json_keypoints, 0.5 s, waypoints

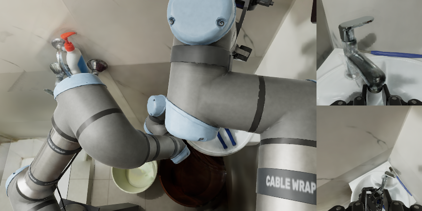R 532 -164 438, 47 -15 -87, -31 -95 0, 28. L 558 -227 23, 32 -81 -49, -93 -37 1, 25. Camera 190 -133 904, 34 18 -92, 20 -97 -12
{"right": {"points": [475.1, -145.4, 541.9, 539.0, -141.0, 437.6, 524.2, -186.4, 437.6]}, "left": {"points": [520.5, -129.0, 81.5, 537.7, -234.8, 23.1, 579.3, -218.4, 22.7]}}

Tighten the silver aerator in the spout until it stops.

{"right": {"points": [475.1, -145.5, 541.7, 539.1, -140.9, 437.5, 524.2, -186.8, 437.5]}, "left": {"points": [515.1, -130.9, 81.6, 549.3, -230.9, 23.8, 567.4, -222.6, 23.6]}}
